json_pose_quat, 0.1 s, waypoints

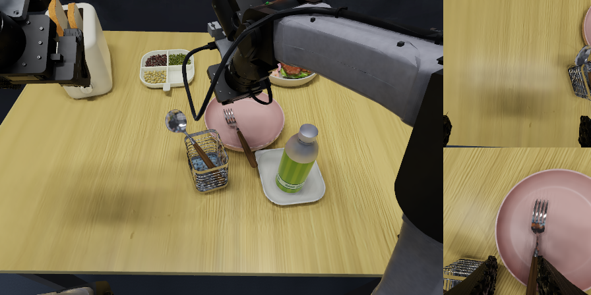R 409 20 156, 43 23 -87, 42 -91 -3, 32. L 272 261 311, 44 0 -90, 4 -100 1, 94. Camera -23 28 572, 58 1 -81, 1 -100 0
{"right": {"position": [0.409, 0.020, 0.156], "rotation": [0.069, -0.947, -0.202, -0.241], "gripper": 0.032}, "left": {"position": [0.272, 0.261, 0.311], "rotation": [0.003, 0.974, 0.019, 0.226], "gripper": 0.094}}

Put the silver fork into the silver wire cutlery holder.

{"right": {"position": [0.405, 0.000, 0.126], "rotation": [0.033, -0.981, -0.160, -0.109], "gripper": 0.038}}
